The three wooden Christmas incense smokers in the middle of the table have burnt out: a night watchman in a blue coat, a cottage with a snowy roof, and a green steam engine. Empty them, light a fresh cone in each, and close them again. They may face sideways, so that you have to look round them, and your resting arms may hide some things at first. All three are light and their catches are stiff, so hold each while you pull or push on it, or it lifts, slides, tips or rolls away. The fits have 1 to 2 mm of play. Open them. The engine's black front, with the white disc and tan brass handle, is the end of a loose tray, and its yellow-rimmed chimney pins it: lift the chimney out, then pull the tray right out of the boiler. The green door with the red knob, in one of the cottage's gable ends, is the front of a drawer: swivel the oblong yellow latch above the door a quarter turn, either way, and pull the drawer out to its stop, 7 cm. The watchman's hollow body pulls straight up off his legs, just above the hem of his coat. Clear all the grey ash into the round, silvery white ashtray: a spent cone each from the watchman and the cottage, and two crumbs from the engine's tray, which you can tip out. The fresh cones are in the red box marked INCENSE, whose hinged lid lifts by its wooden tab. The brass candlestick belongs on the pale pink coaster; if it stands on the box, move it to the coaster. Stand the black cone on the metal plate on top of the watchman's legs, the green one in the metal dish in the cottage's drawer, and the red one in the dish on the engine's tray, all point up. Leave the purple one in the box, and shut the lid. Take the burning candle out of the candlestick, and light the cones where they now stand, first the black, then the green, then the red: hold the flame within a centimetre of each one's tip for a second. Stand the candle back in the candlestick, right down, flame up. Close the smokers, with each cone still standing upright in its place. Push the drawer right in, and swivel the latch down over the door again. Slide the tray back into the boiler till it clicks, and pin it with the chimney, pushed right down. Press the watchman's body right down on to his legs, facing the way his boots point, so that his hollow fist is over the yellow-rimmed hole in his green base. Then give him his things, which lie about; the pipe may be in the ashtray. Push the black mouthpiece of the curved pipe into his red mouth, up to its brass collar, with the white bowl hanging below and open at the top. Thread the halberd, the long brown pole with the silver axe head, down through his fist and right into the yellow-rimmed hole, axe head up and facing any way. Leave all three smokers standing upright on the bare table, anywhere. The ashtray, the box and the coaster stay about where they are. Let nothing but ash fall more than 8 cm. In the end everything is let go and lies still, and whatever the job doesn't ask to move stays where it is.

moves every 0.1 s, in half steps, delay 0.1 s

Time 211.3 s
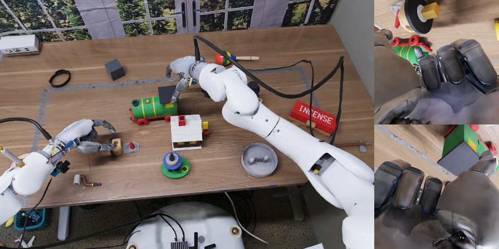C560 R489684393482598498513501401091e583646302 L436701356557582507477507597045e383631238

R498502498 L436510495500502514500
L456504498501500510500e501502490
L482496501e503510490
L495490505
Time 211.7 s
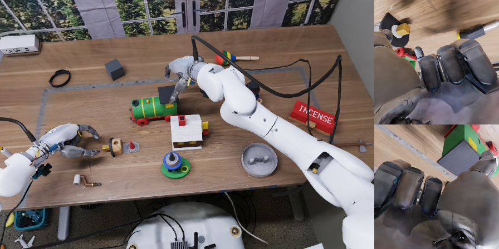C560 R489685393483599498513501401091e582646302 L424705353549587505478507597045e381628237

L501490504
L501492504
L503492505
L503490505
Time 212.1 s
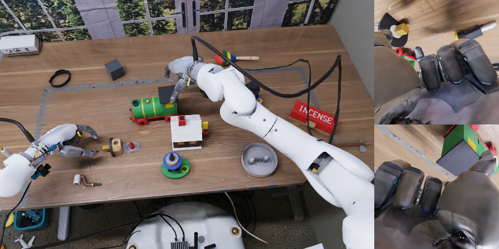C560 R489685393483599498513500401091e582646302 L424705353549587505477507597045e382628236

L503490505
L503490505
L503490507
L503490507
L503492505
L503492505
L503492505
L503492505
L503492505
L503492505
L502494502
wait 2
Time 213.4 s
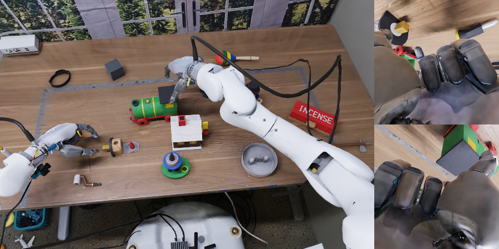C560 R489685393483599498513500401091e582646302 L424704354549587506477506597045e382629236

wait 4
R498516502 L512516504500500500492
R493534503500498500500 L521530507502498498492
R494548499 L527540506
R494554497 L528544504
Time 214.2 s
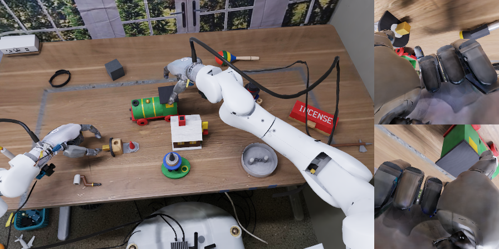C560 R488688393483598499514501401091e581646302 L427707355549587507477505597039e383632237

R495548495 L521540505
R497540495 L518534505
R500524498 L508518503
R502512498 L504506503
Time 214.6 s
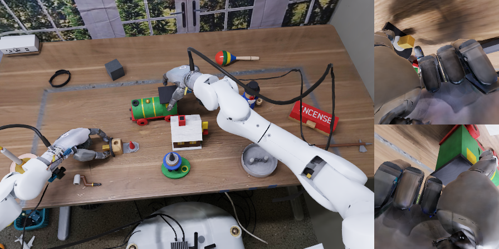C560 R487696393483598498514500401091e579648301 L431714355550586507477505597039e386637238

L498502502
L498504502
L498504502
L498504500
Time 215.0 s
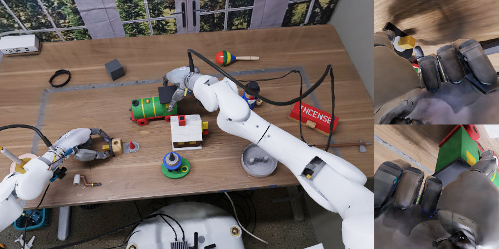C560 R487697393483599498514500401091e579648300 L431714355550586507477505597039e387637238

hold
hold
hold
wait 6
R500498500500498500460
